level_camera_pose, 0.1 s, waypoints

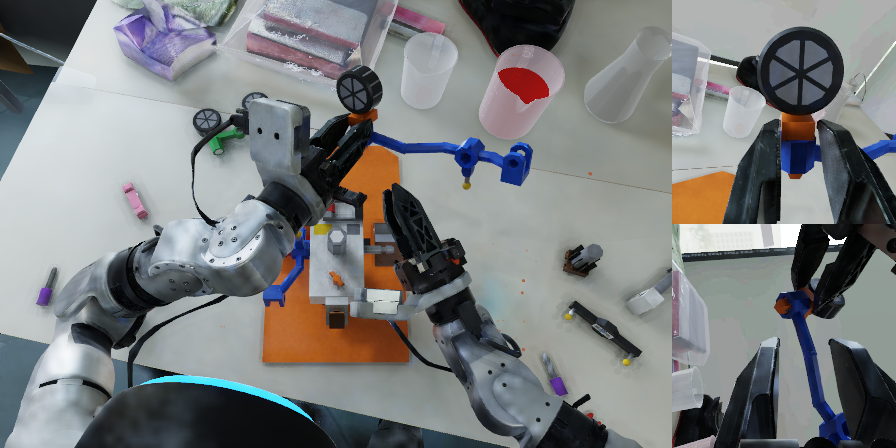R 60 456 215, -45 -30 84, 15 -95 -26, 26. L 18 424 277, 56 12 82, 79 -36 -49, 17. Camera 682, 0 93 37, 100 0 0
R515614304455470584515405474026 L504606319556512582579464451017

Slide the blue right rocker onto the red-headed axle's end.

R515612304474469592569428496027 L504605321556512582580467450005
